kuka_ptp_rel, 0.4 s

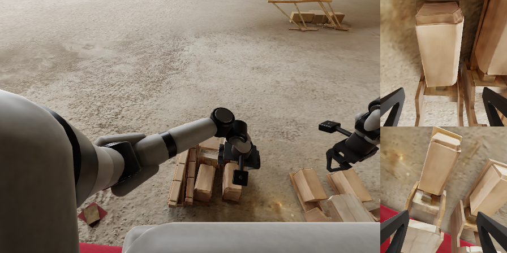R joints -33 78 -42 -105 48 66 -24, 397 -413 230, 0 -1 -100, 42 -91 1, 74. L joints -32 7 -58 -85 -69 -41 -80, 435 -102 168, 11 -1 -99, 17 98 0, 87. Torso joints 14. Base. Camera 65 60 740, 70 0 -71, 0 -100 0

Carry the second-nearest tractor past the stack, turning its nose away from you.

R: GRIP(75.3)
L: PTP_REL {A1 1.04, A2 -0.99, A3 -0.16, A4 2.07, A5 -2.04, A6 0.00, A7 1.67}
L: GRIP(88.2)
